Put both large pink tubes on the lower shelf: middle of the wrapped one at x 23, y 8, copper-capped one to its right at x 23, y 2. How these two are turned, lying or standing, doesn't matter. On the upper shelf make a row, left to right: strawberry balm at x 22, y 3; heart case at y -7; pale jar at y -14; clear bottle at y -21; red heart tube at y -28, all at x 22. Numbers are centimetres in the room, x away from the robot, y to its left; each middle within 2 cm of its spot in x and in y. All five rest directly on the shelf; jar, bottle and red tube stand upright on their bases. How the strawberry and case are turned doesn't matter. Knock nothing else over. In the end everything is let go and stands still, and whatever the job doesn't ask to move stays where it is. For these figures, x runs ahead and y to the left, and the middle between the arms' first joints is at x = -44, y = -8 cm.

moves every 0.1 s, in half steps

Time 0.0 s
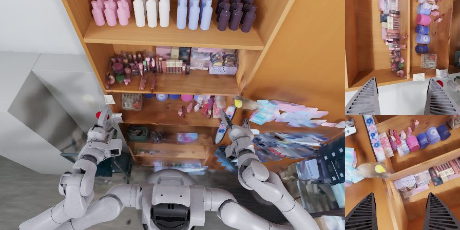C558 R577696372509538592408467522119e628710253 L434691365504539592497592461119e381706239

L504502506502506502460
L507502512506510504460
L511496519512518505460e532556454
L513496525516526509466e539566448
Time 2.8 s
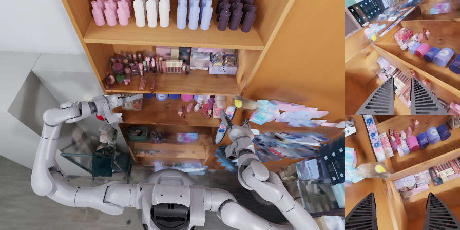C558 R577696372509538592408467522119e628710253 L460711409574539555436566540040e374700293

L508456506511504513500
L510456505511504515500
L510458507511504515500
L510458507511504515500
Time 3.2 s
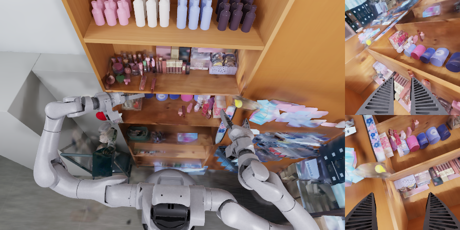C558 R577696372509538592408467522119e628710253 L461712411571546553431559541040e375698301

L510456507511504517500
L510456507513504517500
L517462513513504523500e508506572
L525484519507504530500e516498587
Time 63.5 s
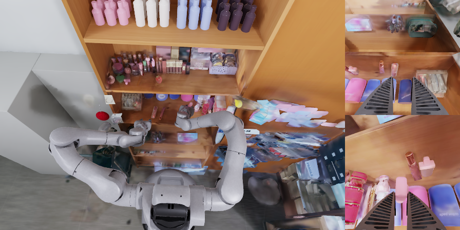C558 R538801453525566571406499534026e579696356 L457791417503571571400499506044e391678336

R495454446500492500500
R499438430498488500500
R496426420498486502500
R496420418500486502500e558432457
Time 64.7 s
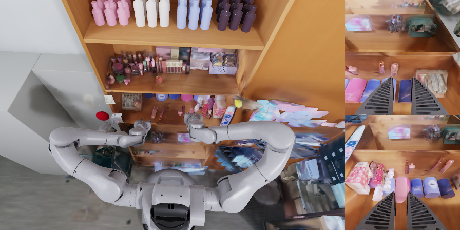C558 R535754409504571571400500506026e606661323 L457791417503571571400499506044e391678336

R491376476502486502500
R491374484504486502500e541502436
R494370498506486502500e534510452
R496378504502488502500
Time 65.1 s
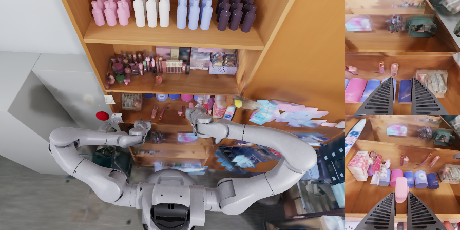C558 R532731405496570571400500494026e613660311 L457791417503571571400499506044e391678336

R487378521504486502500
R478380535506484502500
R467406558504484502500e480494533
R456426576504484502500e467496558
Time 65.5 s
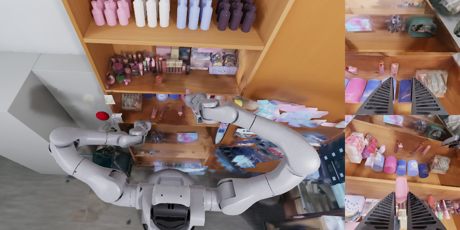C558 R526708413486567573402499482026e611657311 L457791417503571571400499506044e391678336

R471476564500490500500
R484498543
R488502533500498500500
R488498533502496500500
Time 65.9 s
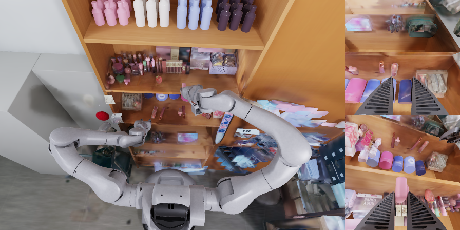C558 R521707421483568572402499478026e607657318 L457791417503571571400499506044e391678336

R488498533
R487498531502498500500
R488498533e489514529
R487498531502498500500e491516528
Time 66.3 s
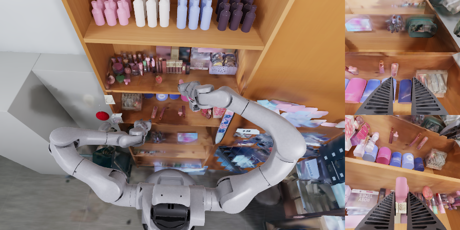C558 R518706426481567572403499476026e604657322 L457791417503571571400499506044e391678336

R491510530
R491510530500498500500
R488506533
R488506533502498500500
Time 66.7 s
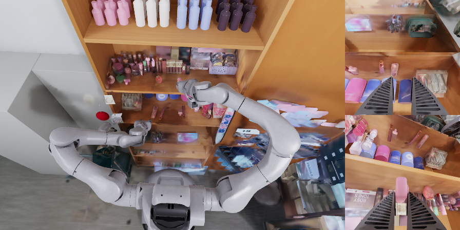C558 R515708431480567572403499474026e602658326 L457791417503571571400499506044e391678336

R487506531
R489506531502498502500
R489504529e493516522
R493504526
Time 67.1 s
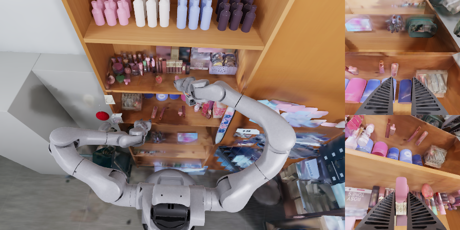C558 R512708435478566572404499473026e600660329 L457791417503571571400499506044e391678336

R497512524
R497512520502500500500
R497510518
R497508518
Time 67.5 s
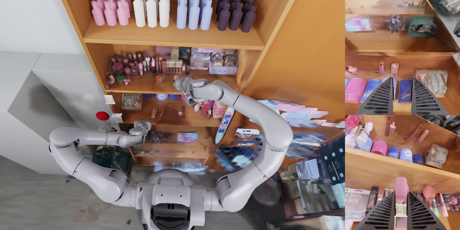C558 R511711437478566572404499472026e599661331 L457791417503571571400499506044e391678336

R497510516
R499506518500500500500
R499506516
R501508516
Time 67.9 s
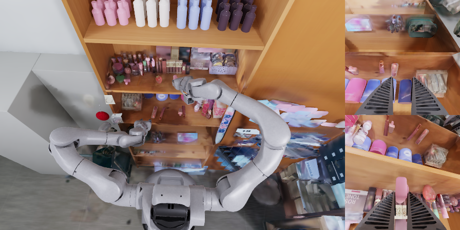C558 R510712439478566572404499472026e598662333 L457791417503571571400499506044e391678336

R503506514
R503504512
R503504512
R503506512
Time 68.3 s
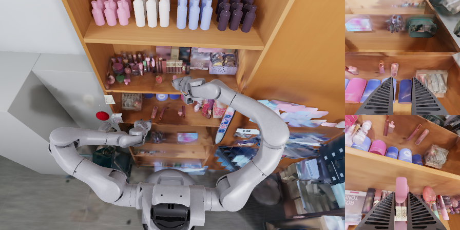C558 R510713440478566572404499471026e598662334 L457791417503571571400499506044e391678336

R505506514
R505506514
R505508512
R505508514
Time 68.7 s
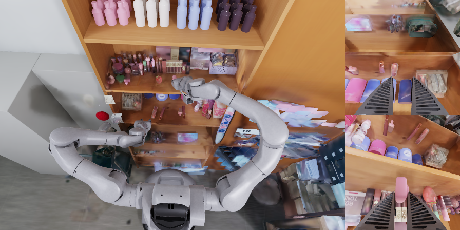C558 R509714441478566572404499471026e597663334 L457791417503571571400499506044e391678336

R505510512
R505510512e502514508
R505508512e502514508
R502508510
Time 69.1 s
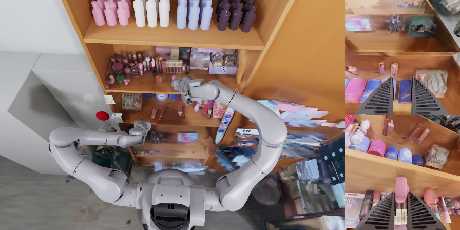C558 R509716441478566572404499471026e597664335 L457791417503571571400499506044e391678336

R504504510
R504502508
R506502508
R506502508
R506502508
R504502508
R504502508
R506502508
R506502508502500500534
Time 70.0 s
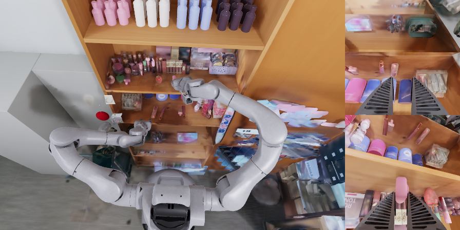C558 R509716442478565572404499472033e597664335 L457791417503571571400499506044e391678336

R504502508502500500534
R502502504500500500520
R502504502
R502504504
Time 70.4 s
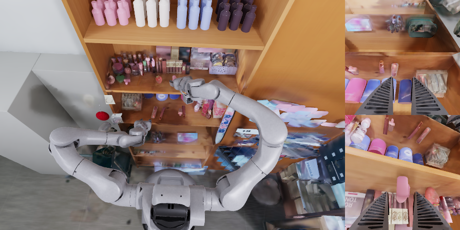C558 R510716442478565572404499471058e598665335 L457791417503571571400499506044e391678336

R502504504
R502504504
R502504504
R502504504
R502500504
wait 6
R508502494e508500494
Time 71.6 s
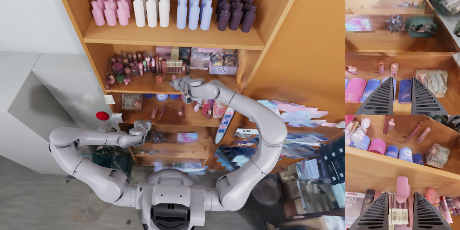C558 R510716443478565572404499471058e599665335 L457791417503571571400499506044e391678336

R521504475e525502481
R535508448502498498500e546506462
R544508426e563512445
R544510408504498500500e571522434
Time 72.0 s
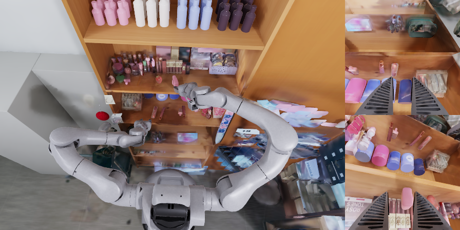C558 R517719432478565572404500470058e607667328 L457791417503571571400499506044e391678336

R533512398504496502500e571530428
R521512395504494504500e565536429
R509510403506492504500e555538435
R502506420506494504500e541536448
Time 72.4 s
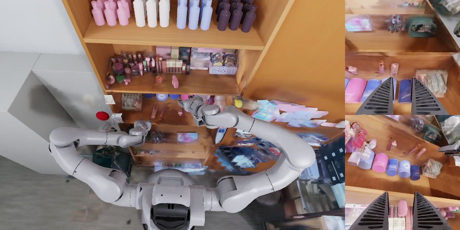C558 R521722412474563573406500466058e618673316 L457791417503571571400499506044e391678336

R497502448504496504500e524524467
R497500476e511510483
R498498492
R498498496
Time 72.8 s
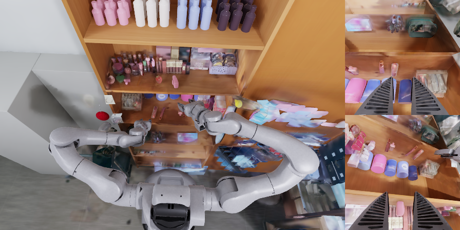C558 R521722408472562573406499465058e621676312 L457791417503571571400499506044e391678336

R498500496
R498500496
R498500496
R498500496
R498500496
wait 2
